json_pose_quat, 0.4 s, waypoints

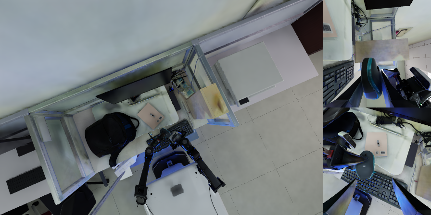R 412 -194 246, 62 31 -72, 43 -90 0, 84. L 457 -133 203, 41 -91 0, 0 0 100, 36. Camera 565 -160 1339, 8 -4 -100, -43 -90 0
{"right": {"position": [0.412, -0.194, 0.246], "rotation": [0.086, -0.904, -0.206, -0.365], "gripper": 0.084}, "left": {"position": [0.457, -0.133, 0.203], "rotation": [0.693, 0.690, 0.147, 0.146], "gripper": 0.036}}

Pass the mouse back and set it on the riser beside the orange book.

{"right": {"position": [0.411, -0.196, 0.246], "rotation": [0.082, -0.904, -0.206, -0.366], "gripper": 0.085}, "left": {"position": [0.465, -0.153, 0.202], "rotation": [0.692, 0.691, 0.149, 0.148], "gripper": 0.015}}
